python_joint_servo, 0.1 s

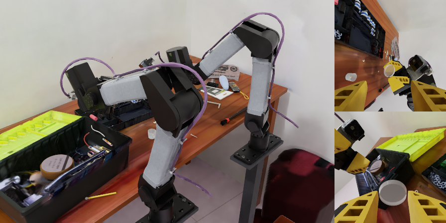R joints 17 91 43 31 -50 20, 349 11 183, 36 91 -20, 74 -41 -54, 32. L joints 5 74 48 -9 55 -52, 341 122 225, 54 -78 -33, 6 -35 93, 50. Camera -482 670 733, 62 -60 -51, -69 -72 0
right.servo_j([0.296, 1.595, 0.748, 0.533, -0.875, 0.344])
right.gripper.move(0.032)
left.servo_j([0.082, 1.290, 0.844, -0.164, 0.961, -0.899])
left.gripper.move(0.050)

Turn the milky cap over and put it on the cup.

right.servo_j([0.361, 1.560, 0.886, 0.052, -0.642, 0.203])
right.gripper.move(0.029)
left.servo_j([0.146, 1.219, 0.893, -0.459, 0.754, -0.457])
